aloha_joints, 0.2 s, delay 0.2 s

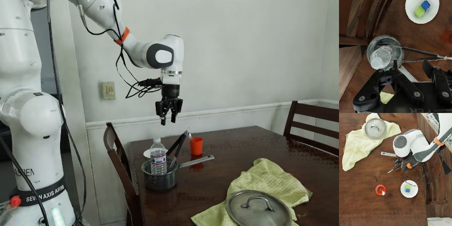R joints 5 -5 -9 -133 8 126 81, 485 -13 251, -5 13 -99, 100 2 -5, 58. Camera -107 -636 478, 68 70 -21, 71 -70 -5
[0.083, -0.083, -0.161, -2.324, 0.148, 2.199, 1.406, 0.65]

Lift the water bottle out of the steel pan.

[0.071, -0.293, -0.146, -2.508, 0.007, 2.228, 1.509, 0.69]
